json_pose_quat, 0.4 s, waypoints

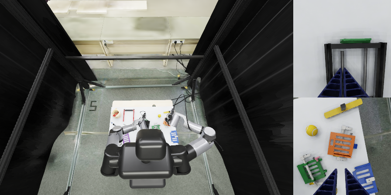R 332 -268 190, 26 -5 -97, -19 -98 0, 16. L 341 18 15, 26 -5 -97, -18 -98 0, 5. Camera 40 -1 1440, 42 -1 -91, -2 -100 1
{"right": {"position": [0.332, -0.268, 0.190], "rotation": [0.012, 0.987, -0.092, 0.131], "gripper": 0.016}, "left": {"position": [0.341, 0.018, 0.015], "rotation": [0.011, 0.987, -0.092, 0.131], "gripper": 0.005}}

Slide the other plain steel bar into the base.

{"right": {"rotation": [0.012, 0.987, -0.093, 0.132]}, "left": {"position": [0.342, 0.018, 0.015], "rotation": [0.012, 0.986, -0.095, 0.134], "gripper": 0.000}}
